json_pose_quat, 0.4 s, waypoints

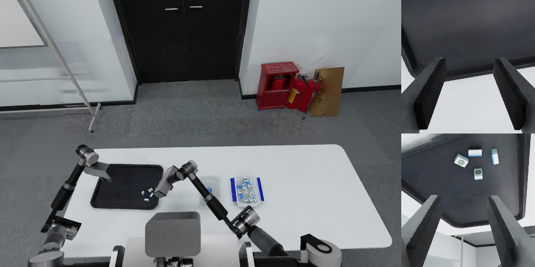R 458 179 172, 23 51 -83, -91 41 0, 31. L 491 464 194, 1 0 -100, -26 -97 0, 32. Camera -62 -64 1258, 63 0 -78, -2 -100 -2
{"right": {"position": [0.458, 0.179, 0.172], "rotation": [0.245, -0.518, 0.804, 0.158], "gripper": 0.031}, "left": {"position": [0.491, 0.464, 0.194], "rotation": [0.000, 0.992, -0.130, 0.006], "gripper": 0.032}}

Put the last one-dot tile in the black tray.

{"done": true}
